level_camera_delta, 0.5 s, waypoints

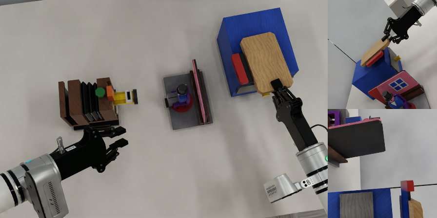R 225 777 253, -38 7 92, 1 -100 8, 11. L -86 758 146, 76 44 48, 11 65 -76, 20. Camera 921, 0 97 26, 100 0 0

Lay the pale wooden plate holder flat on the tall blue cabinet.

R510507511507505500489 L500500500500500500499
